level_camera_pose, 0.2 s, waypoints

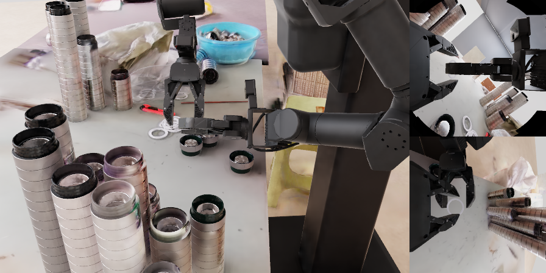R -57 534 918, -3 76 -64, -100 0 5, 56. L -59 536 915, -100 0 5, 4 64 77, 76. Camera 695, 0 53 85, 100 -1 0
R486633479497576436400500505056 L485634479400500505504564577076

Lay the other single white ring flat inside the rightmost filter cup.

R486634479497576435400500505049
